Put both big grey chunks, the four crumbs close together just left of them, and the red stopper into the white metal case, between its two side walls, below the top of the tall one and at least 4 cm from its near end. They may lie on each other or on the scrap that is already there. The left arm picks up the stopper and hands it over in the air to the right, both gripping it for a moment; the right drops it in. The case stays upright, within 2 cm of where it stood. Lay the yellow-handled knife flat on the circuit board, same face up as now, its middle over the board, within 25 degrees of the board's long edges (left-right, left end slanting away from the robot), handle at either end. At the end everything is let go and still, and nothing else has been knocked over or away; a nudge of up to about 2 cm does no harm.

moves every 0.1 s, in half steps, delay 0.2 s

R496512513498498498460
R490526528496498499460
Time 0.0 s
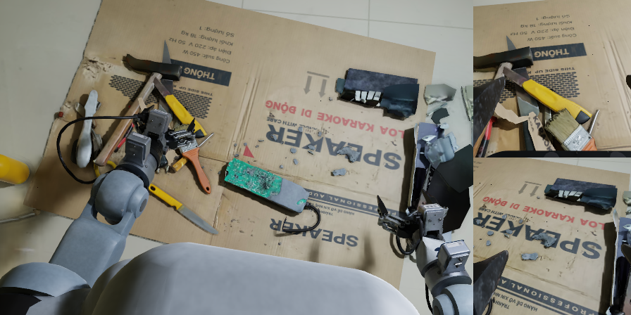C578 R595742283491559580599499511102e604649147 L468745334524559577595502469102e415686192

R484546551483486493460
R478562566470476489469
R477560585465466483482
R473564585461464482491
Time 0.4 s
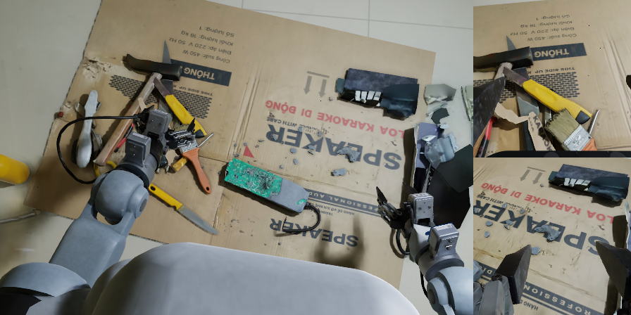C578 R592750288489567573598498518059e609655156 L468745334524559577595502469102e415686192

R478564587458464480500
R476562589459464482500e570518718
R481572584461466482500e585454762
R493588572458464478500e559422788
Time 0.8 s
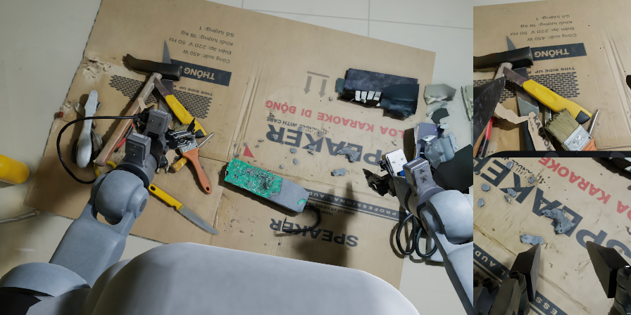C578 R586764302482587546591496542046e621665186 L468745334524559577595502469102e415686192

R506600550464472479500e522448734
R529604544474480480500e495472685
R542582536485488482500e487484622
R533552519494496491500
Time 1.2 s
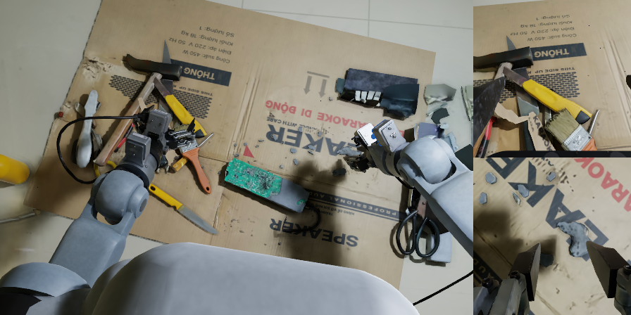C578 R579778312480595526582501557046e629662220 L468745334524559577595502469102e415686192

R510522500
R502510498
hold
hold
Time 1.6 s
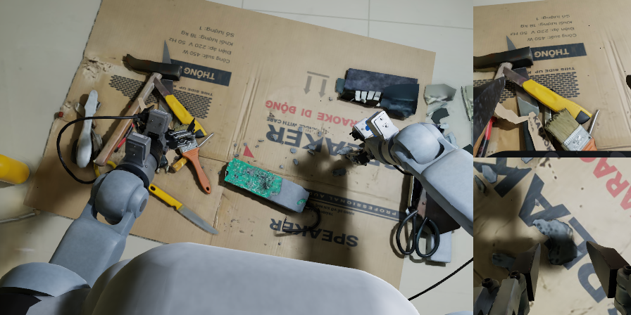C578 R584787315485597521580499560046e627661234 L468745334524559577595502469102e415686192

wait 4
R500506498
R500512498
R500510498
R499510496
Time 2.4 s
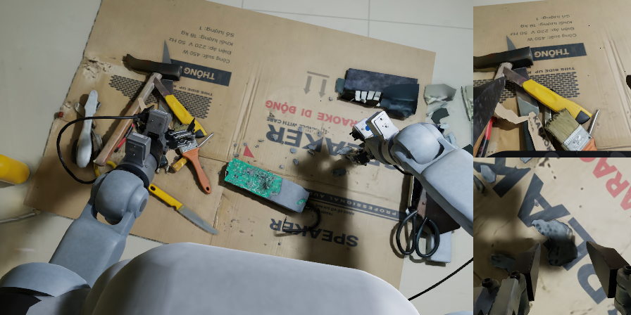C578 R584788316485597521580499560046e627661234 L468745334524559577595502469102e415686192

R500512498e501490516
R500510498e503486520
R504510501
R503510504
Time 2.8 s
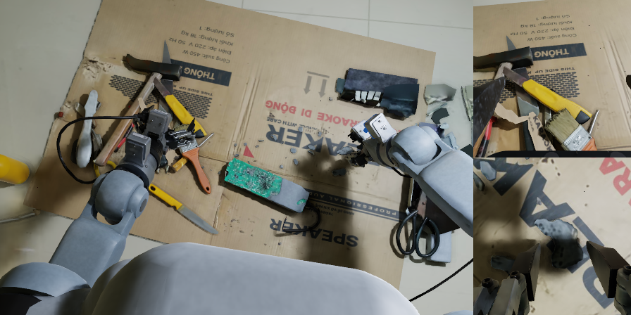C578 R583790315484597521580500560046e626661235 L468745334524559577595502469102e415686192

R502510500
R502508500
R502510498e501490516
R500508498e501488518
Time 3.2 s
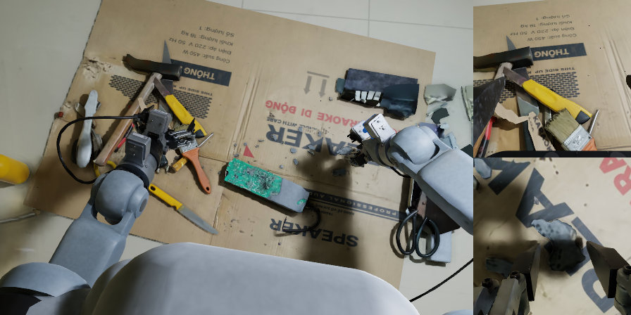C578 R583791315485597521580500560046e626661237 L468745334524559577595502469102e415686192

R504506501
R503504504
R502504502
R502504502
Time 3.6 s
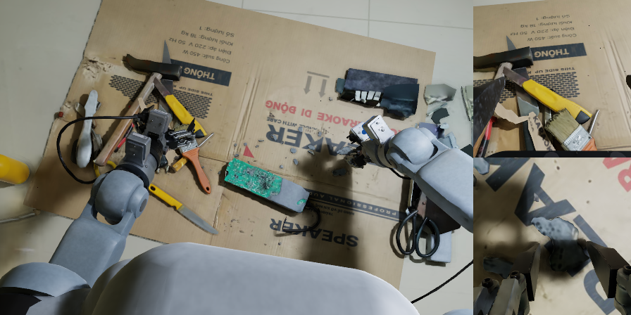C578 R583793315485597521580500560046e626660239 L468745334524559577595502469102e415686192

R502506500e501488516
R500506500e501486518
R502508498
R500500500
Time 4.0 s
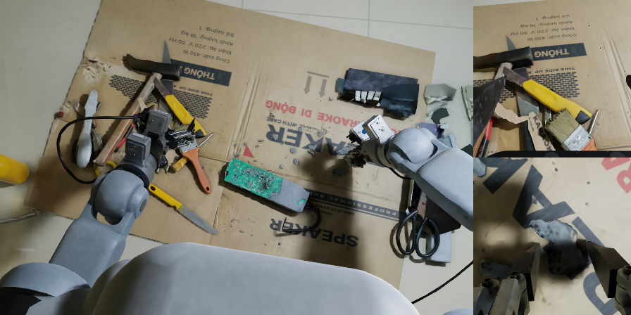C578 R583793316484596521580500560046e626659241 L468745334524559577595502469102e415686192

R500500500
hold
hold
R500500498500500500460
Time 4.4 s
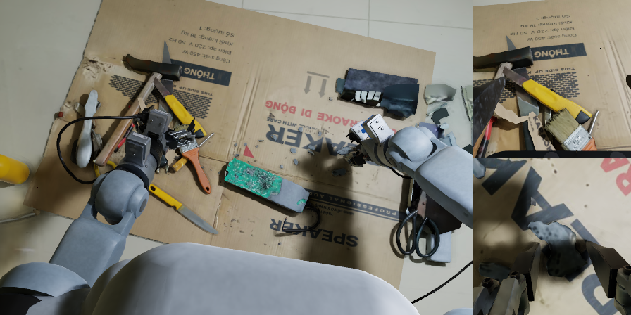C578 R583793316485596521580499560046e625658242 L468745334524559577595502469102e415686192

R500500498500500500460
R500502498500500500465
R502502498500500500470
R502502498500500500470
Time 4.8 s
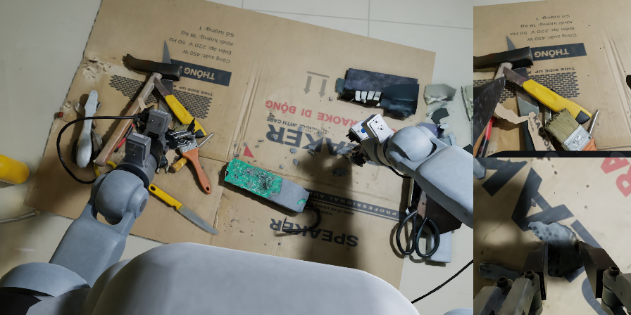C578 R583793316485596521580499560031e626658242 L468745334524559577595502469102e415686192

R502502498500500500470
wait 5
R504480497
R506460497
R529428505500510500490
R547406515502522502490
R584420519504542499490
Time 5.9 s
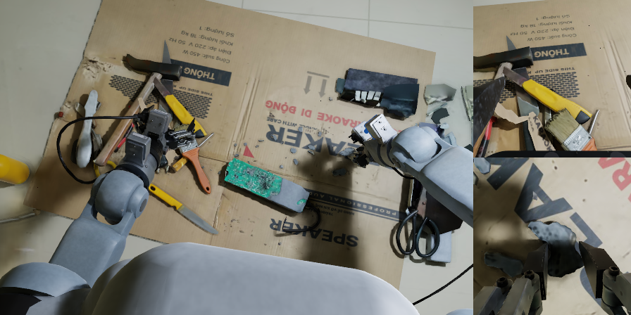C578 R585789315485597520581500559031e628655240 L468745334524559577595502469102e415686192

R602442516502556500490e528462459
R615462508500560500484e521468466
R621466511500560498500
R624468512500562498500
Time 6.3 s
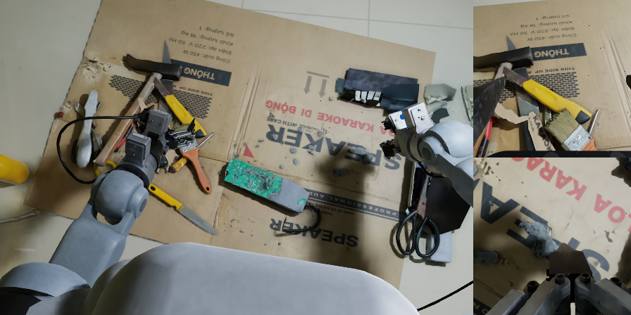C578 R605775317493597525597500525000e635647231 L468745334524559577595502469102e415686192

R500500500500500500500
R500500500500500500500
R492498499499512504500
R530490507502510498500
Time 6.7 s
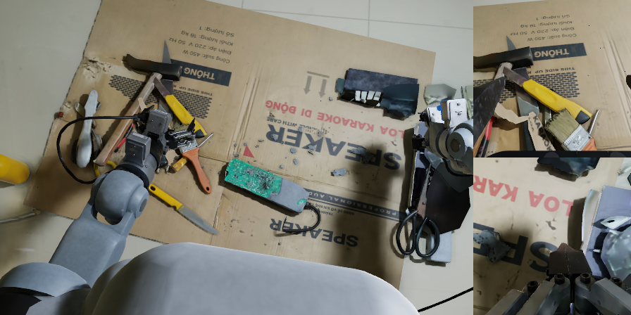C578 R615773317499597525600499508000e636645228 L468745334524559577595502469102e415686192

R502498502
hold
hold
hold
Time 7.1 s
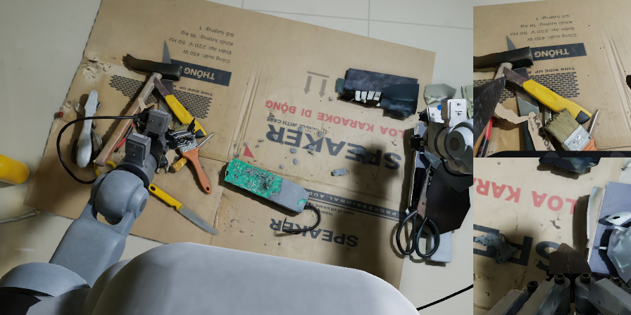C578 R617772318499597525600500503000e636646228 L468745334524559577595502469102e415686192

R482506499500496500540
R463516496500492500540
R421534488500472500538
R398546484500454500519
R398548482500456502506e485512543
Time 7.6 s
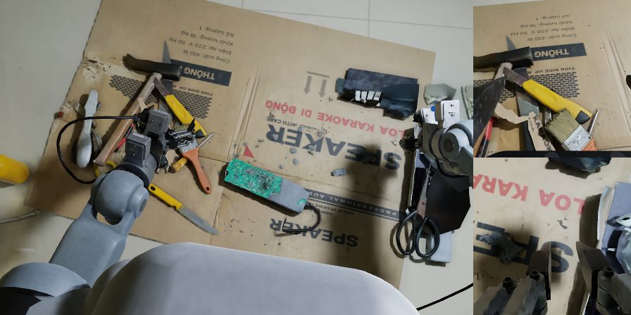C578 R611775317498597526599499512038e635647230 L468745334524559577595502469102e415686192

R419544487500464500500e483508545
R456536493500476498500
R477532498500490500500
R498518500
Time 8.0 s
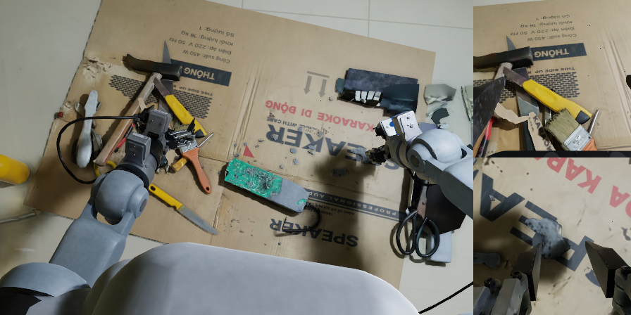C578 R595784314491597525593499536044e632650236 L468745334524559577595502469102e415686192

R500508498
hold
hold
hold
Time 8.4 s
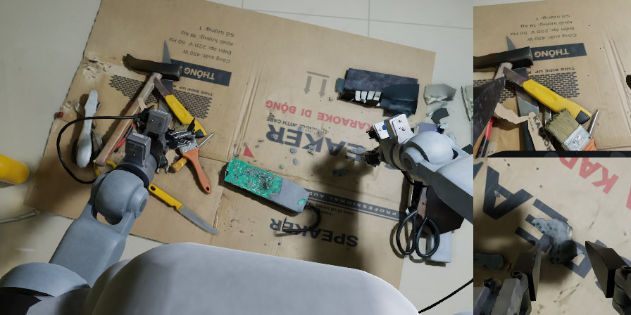C578 R593787314491597524592499538044e631652238 L468745334524559577595502469102e415686192

R498512502
R498524502
R500528500
R502524498
R502518500e493498517
R502514498e495494519
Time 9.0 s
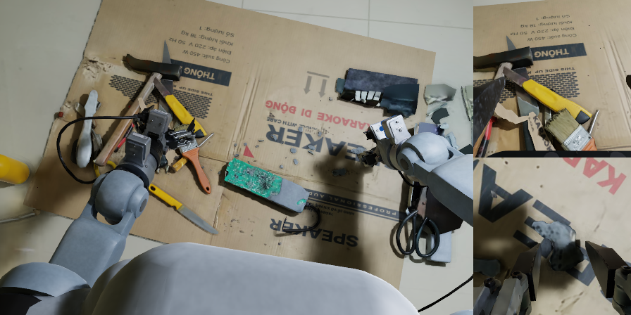C578 R593791315491596525592499538044e629653239 L468745334524559577595502469102e415686192

R504506501500500498460
R504500501500500500460
R500498502500500500467
R502498502500500500468
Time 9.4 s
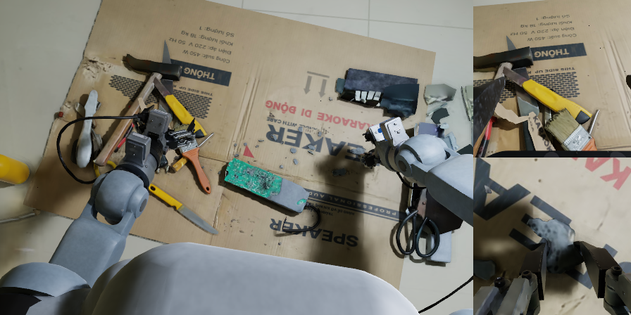C578 R593793314490597524592499539033e628653242 L468745334524559577595502469102e415686192

R503498504500500500468
R502498502500500500468
hold
hold
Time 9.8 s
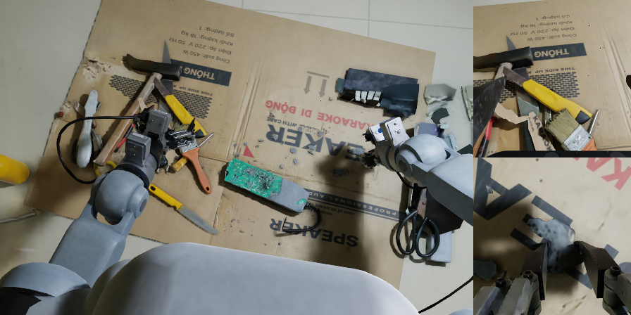C578 R593793314490597524592500539033e629653242 L468745334524559577595502469102e415686192

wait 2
R502480502
R504460501
R530430507500512500490
R548408510500522500490
R590418518502540500490
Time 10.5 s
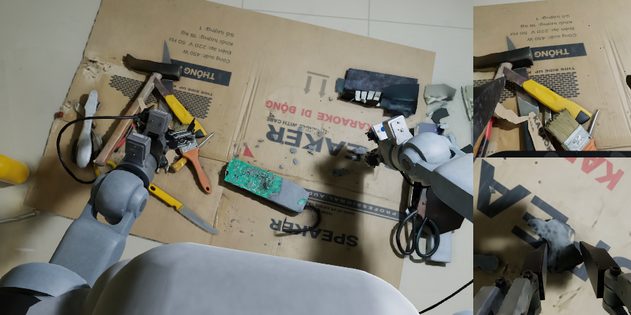C578 R595786314491597523593500536033e631649239 L468745334524559577595502469102e415686192

R611438521502552500490
R630454517502556498490
R636460516500556500490
R626498514500546500490e502492502
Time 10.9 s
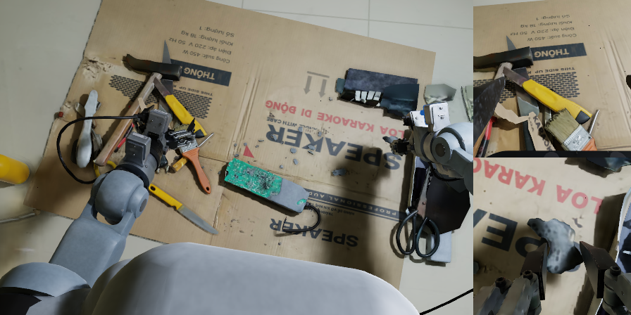C578 R615772318500597526600499503033e636643233 L468745334524559577595502469102e415686192

R616532514500534498490
R570556505500518498490
R535564501500506498490
R507556493
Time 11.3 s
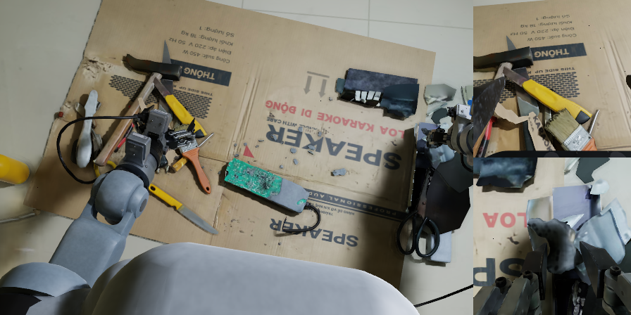C578 R636776321506596526598499479033e636643233 L468745334524559577595502469102e415686192

R503540493
R506518497500502500514
R502508498500502500509
R500504498500500500508
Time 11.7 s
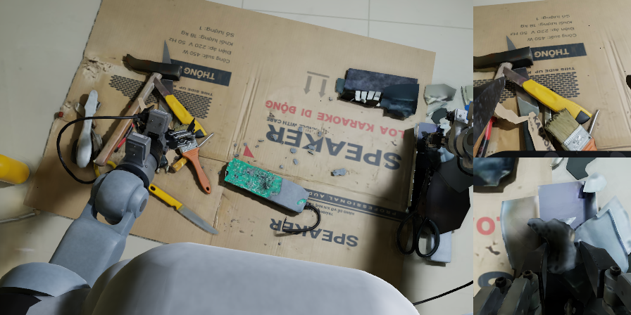C578 R637783320506597525598499479033e633647236 L468745334524559577595502469102e415686192

R500502498
hold
hold
hold
